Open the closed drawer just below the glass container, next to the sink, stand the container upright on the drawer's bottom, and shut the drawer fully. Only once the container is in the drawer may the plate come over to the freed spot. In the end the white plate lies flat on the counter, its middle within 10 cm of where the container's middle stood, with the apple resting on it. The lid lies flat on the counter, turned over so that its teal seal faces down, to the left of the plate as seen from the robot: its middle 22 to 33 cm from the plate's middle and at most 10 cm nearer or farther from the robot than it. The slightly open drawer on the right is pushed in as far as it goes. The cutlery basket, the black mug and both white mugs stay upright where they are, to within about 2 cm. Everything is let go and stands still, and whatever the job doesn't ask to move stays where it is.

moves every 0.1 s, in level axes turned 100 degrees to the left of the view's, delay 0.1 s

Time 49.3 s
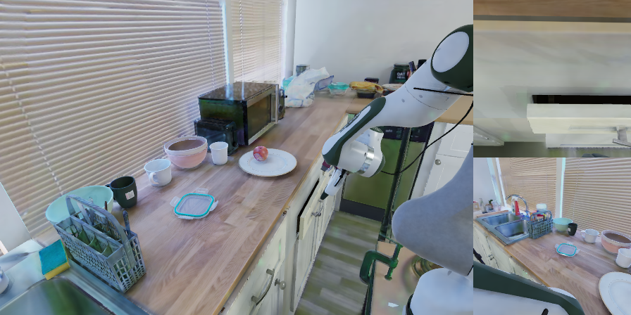C529 R531636287524593527576499435000e437498266

R504540504
R507544506502502498500
R509546505501502498500
R510550504501502498500
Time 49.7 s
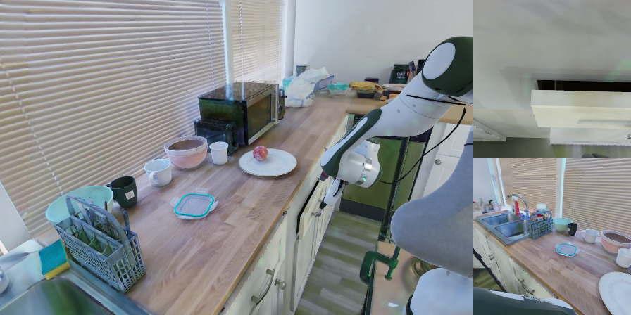C529 R531648288523593528577500436000e444504263

R509542503500502498500
R515538510500502498500
R519532514
R519523514
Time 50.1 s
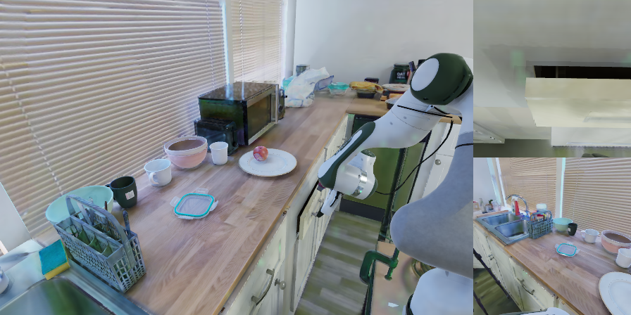C529 R532659290523593528577500436000e451512261

R520515516500502498500
R519509515500503498500
R518505513499504498500
R513504509499504499500
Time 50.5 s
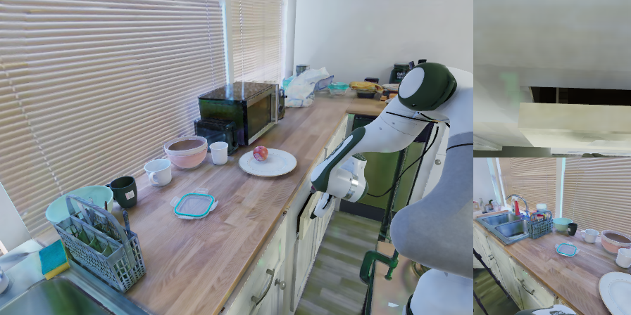C529 R537662295523593529578500437000e456516263

R511504508499504499500
R510503509500503499500
R511502510500503499500
R512502512500503499500
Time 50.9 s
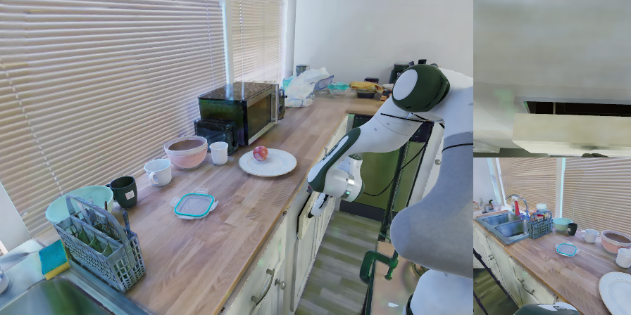C529 R539663296523593528578499437000e458517265

R513502513501504499500
R514502513501504499500
R513502512501503499500
R511502510501503499500
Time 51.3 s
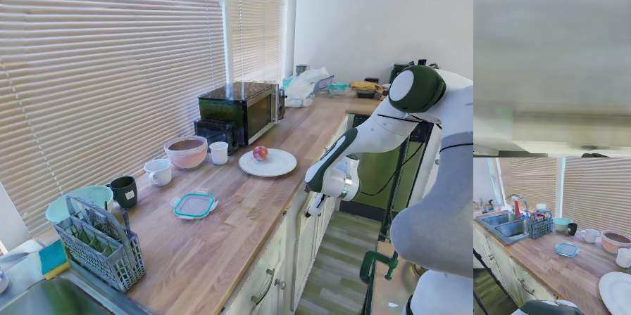C529 R540663298524593527577499437000e458517266

R510502510501503499500
R510501510501503499500
R510501511501503499500
R510501511501503499500
R510501511501503499500
R510501511501503499500
R510501511501503499500
R500493502501503499500
R491486493501503499500
R482478484502503499500
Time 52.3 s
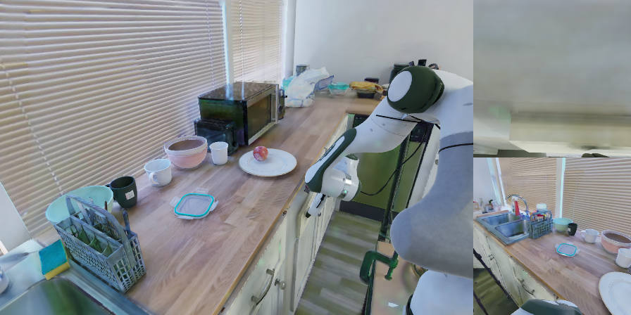C529 R540663297524593527577499436000e458516266

R480478483501503499500
R472461486501501499540
R468446493501500499540
R467430505501499499540
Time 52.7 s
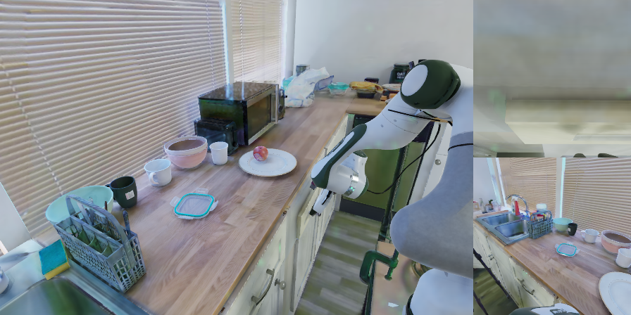C529 R538655294527592530576499435031e450511262

R466421509501499499540
R465418511500499500536
R464420511499499500520
R465430508499499501506
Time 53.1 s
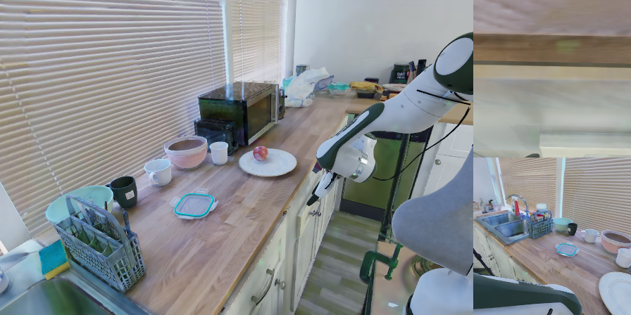C529 R535630299529589536577500437079e435499263

R468452503497499502500
R469456502497500502500
R472455512500499500500
R474446523503498497500e442491486
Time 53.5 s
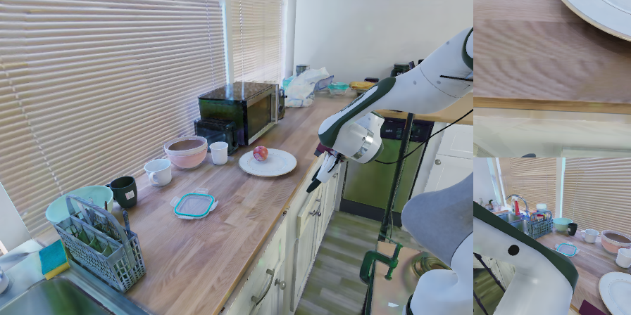C529 R529613303528588537579500439080e419490268

R478451533507497495500e450501468
R482456540510497493500e460510454
R486462545514497492500
R490473535513498493500
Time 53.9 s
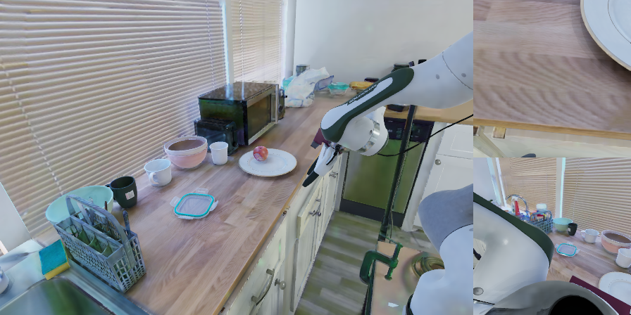C529 R523602313529586543583500444080e409489265

R493478536513498492500
R495482540513498492500
R495484548514497491500e507524458
R496489539511498492500e509522464
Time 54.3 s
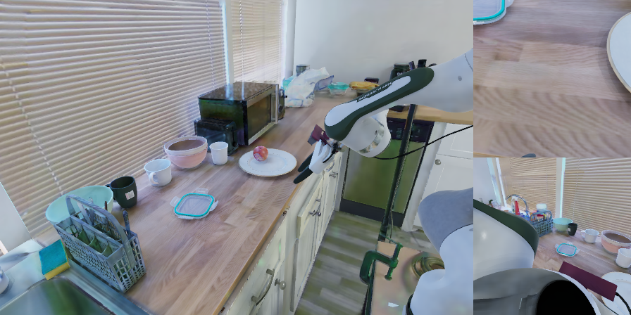C529 R521596324531579553585502448080e407493255

R496491540512498492500
R496491542513498493500
R496490548514498492500
R497492539511498493500
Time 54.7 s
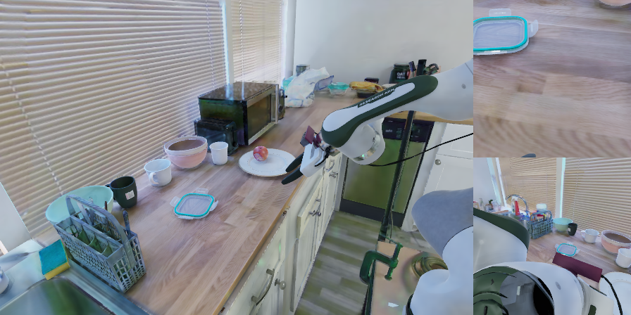C529 R520594336533571562587502451080e411498248

R496495539510498494500
R497498540509498494500
R497500545510498493500
R497501537508499494500
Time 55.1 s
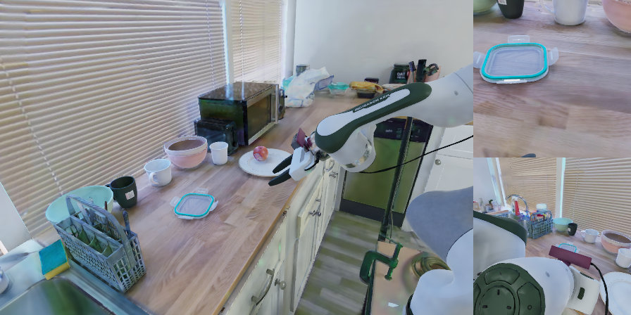C529 R519593348534564569589501455080e419503244

R496504538508499495500
R497506538507499495500
R497508542507500495500
R498507534506500496500
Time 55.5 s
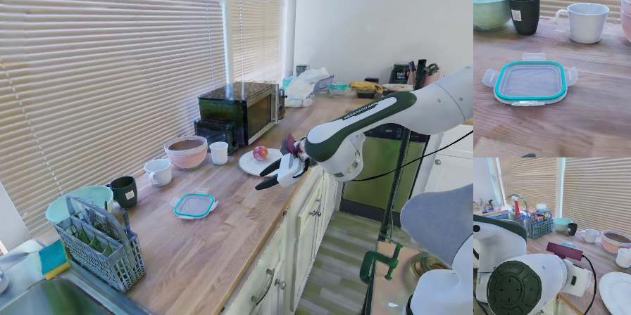C529 R517595362534558574591500458080e431509243

R498508536505500497500
R500509537505501497500
R502510539505501497500
R503509534504501497500
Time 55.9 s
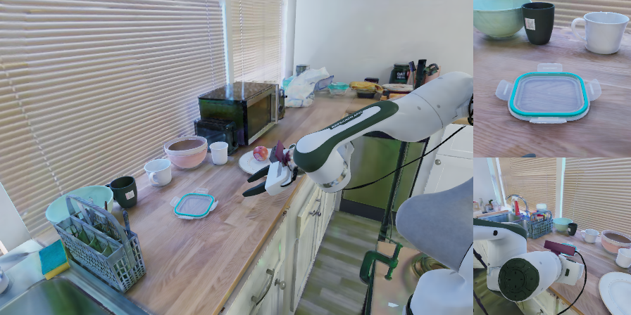C529 R515598371533555577592500460080e441514246

R503509531504501497500
R505507525503501497500
R505507521503502497500
R505506518503502497500
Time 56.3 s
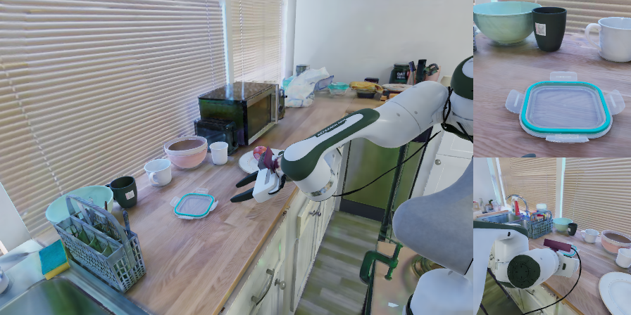C529 R514600381533552579592500461080e450519251

R505505515502502498500
R504505513502502498500
R505504510502502498500
R504504509501502498500
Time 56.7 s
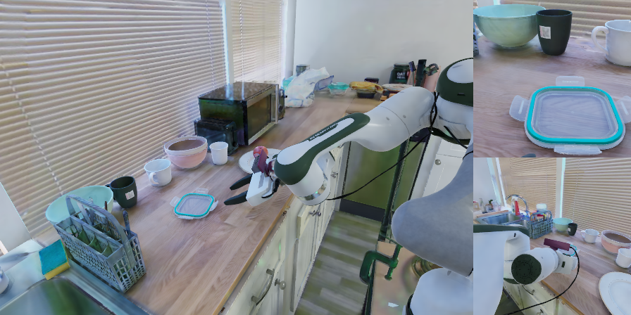C529 R514602385533551580592500462080e455522253

R504504509501502498500
R504503509501502498500
R504503506501502498500
R504502503501502498500
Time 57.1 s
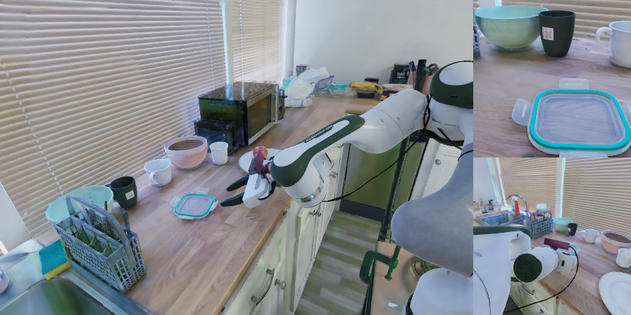C529 R514602388532550580593500462080e456523254

R504502501501502498500
R504501499500503498500
R504501499500503498500e503501504
R504501499500503498500
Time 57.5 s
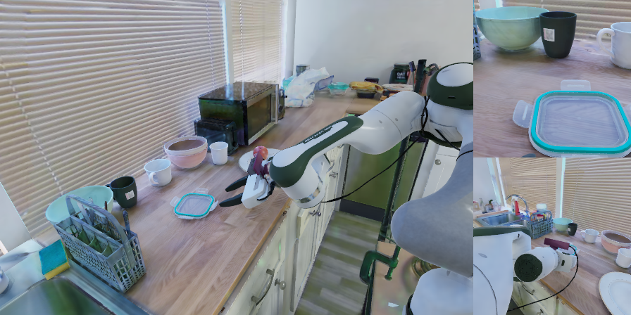C529 R514602388532550580593500462080e457524255

R503502499500502498500
R503502499500503498500
R503502499500503499500
R503501499
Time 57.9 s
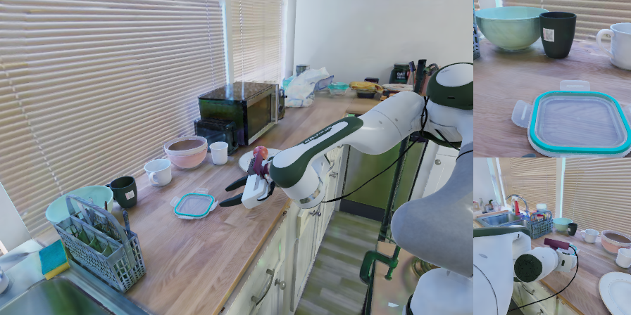C529 R514602388533550580593500462080e457524255

R503501499
R503501499
R503501499
R503501499
R502501500
hold
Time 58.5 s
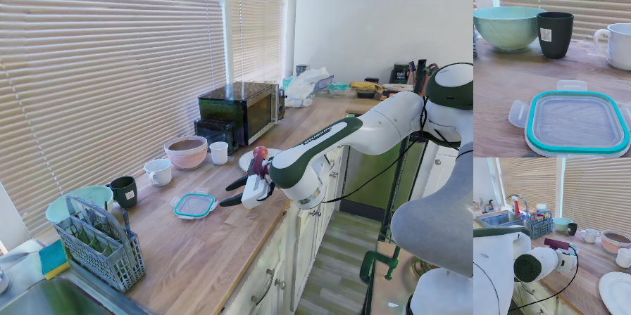C529 R515603388535549580592499461080e458524255

hold
hold
hold
hold
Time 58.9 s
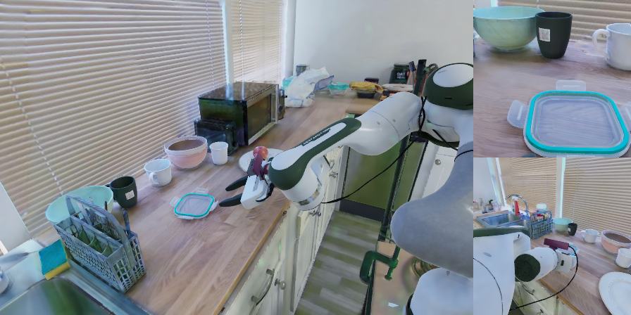C529 R515603388535549580592499460080e458524256

hold
hold
hold
R502511507
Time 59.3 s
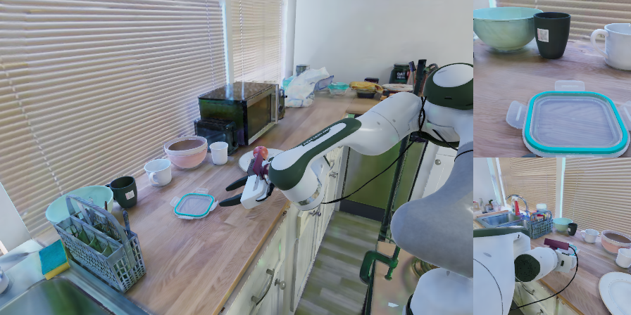C529 R515602388535549580592499460080e459525256

R504521513
R504521514
R506521518
R507517518
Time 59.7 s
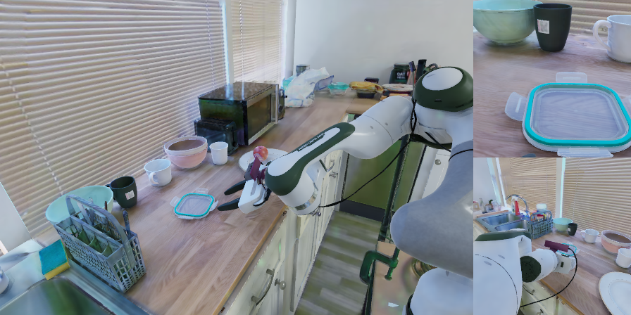C529 R515608391535550579592499460080e462527260

R508515516
R508513513
R507510512
R507507510
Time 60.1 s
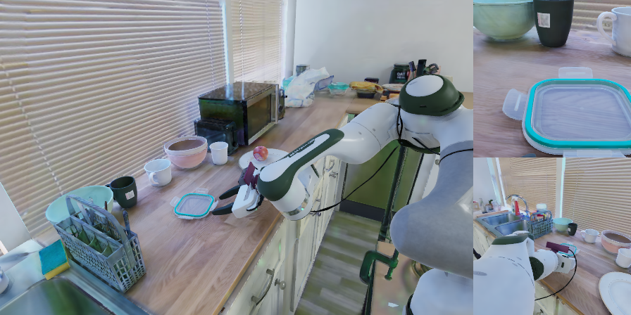C529 R517612395535550579591500459080e466531264

R506505510
R506504509
R506504509
R506505509
